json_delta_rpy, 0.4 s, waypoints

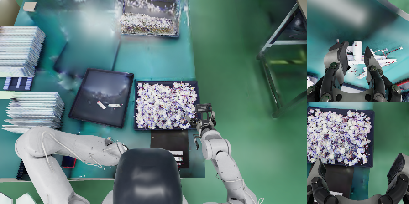R 461 -244 222, 82 12 -56, 14 -99 -2, 121. L 251 159 32, 0 0 -100, -47 88 0, 27. Camera 79 -21 1220, 41 1 -91, 2 -100 0

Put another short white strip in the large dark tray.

{"left": {"position": {"x": 0.3, "y": 0.7, "z": -16.4}, "rotation": {"roll": 0.1, "pitch": 0.0, "yaw": 0.2}, "grip": 0.23}}
